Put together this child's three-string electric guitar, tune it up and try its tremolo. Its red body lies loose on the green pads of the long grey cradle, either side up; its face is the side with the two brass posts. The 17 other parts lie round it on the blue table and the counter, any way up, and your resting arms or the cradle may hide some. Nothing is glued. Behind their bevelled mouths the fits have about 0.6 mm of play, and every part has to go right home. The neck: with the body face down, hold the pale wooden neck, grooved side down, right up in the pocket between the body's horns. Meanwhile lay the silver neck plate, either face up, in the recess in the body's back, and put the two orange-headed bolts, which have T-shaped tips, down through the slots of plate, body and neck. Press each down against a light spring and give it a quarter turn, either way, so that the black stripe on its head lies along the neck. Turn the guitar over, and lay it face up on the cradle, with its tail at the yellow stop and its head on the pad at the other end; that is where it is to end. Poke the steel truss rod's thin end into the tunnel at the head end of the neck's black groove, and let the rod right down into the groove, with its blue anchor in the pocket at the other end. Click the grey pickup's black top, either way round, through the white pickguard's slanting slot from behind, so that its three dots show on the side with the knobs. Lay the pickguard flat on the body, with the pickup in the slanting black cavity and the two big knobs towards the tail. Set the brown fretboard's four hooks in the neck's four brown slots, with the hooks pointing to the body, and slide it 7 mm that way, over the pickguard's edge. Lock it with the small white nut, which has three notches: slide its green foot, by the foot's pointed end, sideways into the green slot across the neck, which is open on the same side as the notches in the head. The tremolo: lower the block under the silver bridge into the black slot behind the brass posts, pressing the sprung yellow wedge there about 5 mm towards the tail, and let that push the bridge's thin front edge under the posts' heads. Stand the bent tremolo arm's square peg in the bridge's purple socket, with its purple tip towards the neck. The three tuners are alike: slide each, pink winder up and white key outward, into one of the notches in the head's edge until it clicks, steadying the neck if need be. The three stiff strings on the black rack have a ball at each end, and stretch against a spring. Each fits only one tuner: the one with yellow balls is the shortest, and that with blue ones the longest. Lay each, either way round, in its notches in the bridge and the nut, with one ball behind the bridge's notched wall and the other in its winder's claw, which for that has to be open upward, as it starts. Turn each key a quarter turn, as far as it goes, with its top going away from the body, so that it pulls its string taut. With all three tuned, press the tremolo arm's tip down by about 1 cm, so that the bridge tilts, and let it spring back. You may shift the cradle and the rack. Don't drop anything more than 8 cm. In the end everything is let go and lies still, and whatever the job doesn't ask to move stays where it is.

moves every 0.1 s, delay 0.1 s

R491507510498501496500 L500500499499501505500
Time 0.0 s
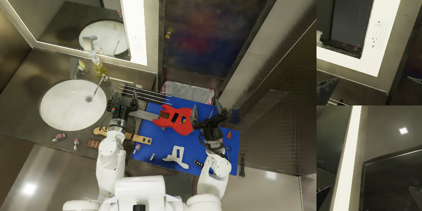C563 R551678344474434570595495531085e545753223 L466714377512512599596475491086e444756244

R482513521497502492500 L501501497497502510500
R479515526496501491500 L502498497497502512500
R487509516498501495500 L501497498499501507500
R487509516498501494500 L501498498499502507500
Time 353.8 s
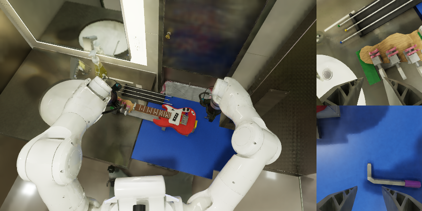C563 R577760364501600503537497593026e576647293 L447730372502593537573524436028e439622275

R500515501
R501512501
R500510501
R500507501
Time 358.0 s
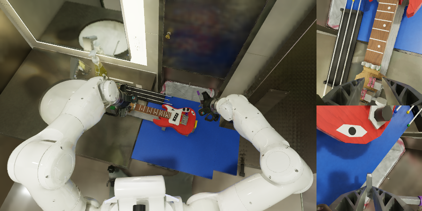C563 R563746374477585547452448571005e591643272 L471726365525592529497531405025e435621274

R490490500510484496496 L519497493503519500500
R490490499510484495496 L519496494504519500500e490503503
R489490499511485495496 L518496494504518500500e489503503
R488491498510485495496 L520496493504518499500
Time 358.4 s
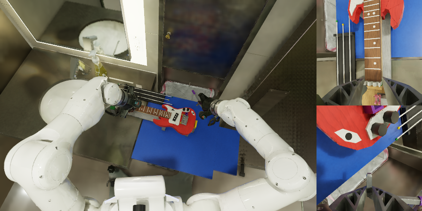C563 R559741374470578554435442548005e594643268 L478724362532591526470536411025e433622274

R488491496510484495496 L520497494505519499495
R488491495510484495496e510508488 L519497494506519499495
R488492493509485495496e510508488 L519497494506518499500
R486491493509484495496 L519497493505518499500
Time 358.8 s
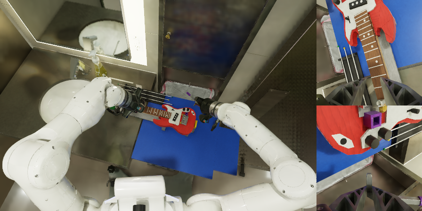C563 R554738372463573558422442523005e597645263 L486723360539589523448543426021e431623275

R486491491509484495496 L519497493506518499500
R487492490509484495496 L519496494507518499500e491504504
R485492487508483495496 L519496493507518499500e490505505
R485493486507483495496 L520497492507518498500
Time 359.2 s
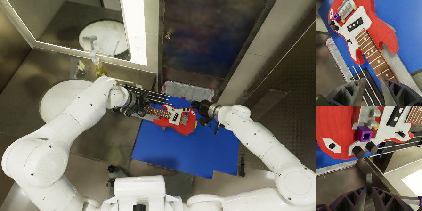C563 R548734369454568557416447495005e600646259 L493721358546587521431549447021e429623276

R485493484507483495496 L520497492507518498500
R485494483507483495496 L519497492507517498500
R484494483508483496496e507508490 L519497493508517498500
R484494483508483497496e508510491 L519496493508517497500
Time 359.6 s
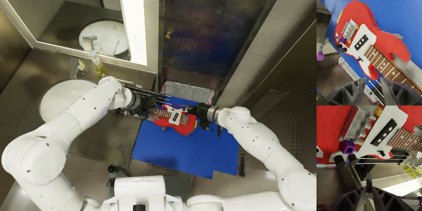C563 R541731362444566551417455468005e601647256 L501720355552583518421555473021e427625277

R484494482508483497496 L519497492508517497500
R485493483509483497496 L519497493509517497500
R485493483510484498496 L520497492509517497500e485512511
R486494485510485498496 L519497492508515497500e485512511
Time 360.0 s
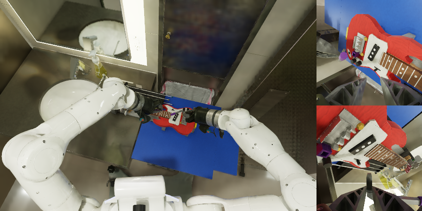C563 R535728354435562544427464442005e603650253 L508718353559579514420560501021e424627280

R490496490506491499496 L513497495505509498500
R497499497502497500496 L512497496505508498500
L512497497507510498500
L512497496506510498500
